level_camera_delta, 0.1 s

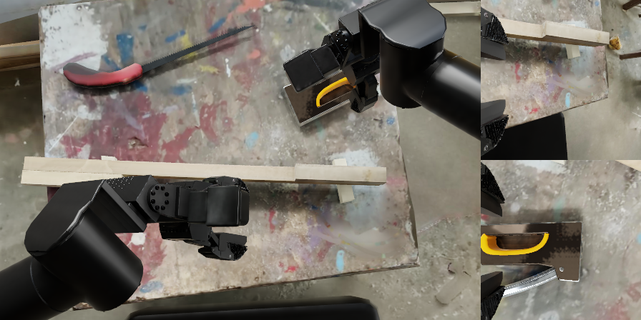R 186 968 340, 0 100 0, -45 0 89, 65. L 4 875 81, 57 82 -2, -4 0 -100, 48. Camera 1018, 0 98 20, 100 0 0

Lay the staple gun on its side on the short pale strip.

R501506501500500500501 L500500500500500500501
